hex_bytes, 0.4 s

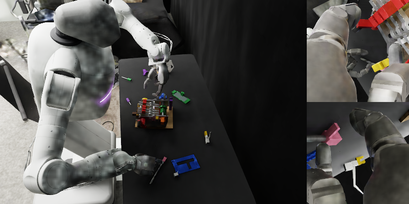R -1 1024 559, 24 85 47, -87 -2 49, 36, tips -49 -73 198, -45 -117 199, -24 -78 97, -5 -82 91, 16 -87 80. L -19 867 908, -63 72 -28, 77 55 -33, 47, tips -50 67 199, -48 123 199, -25 77 99, -5 79 94, 14 83 85. Camera 1058, 0 73 69, 100 0 0

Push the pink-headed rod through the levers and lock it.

8187DC7F582C8037FE96880080080080080080080080080080080080080080080080080080080080080079D800800800800800800800800800800800800800800800
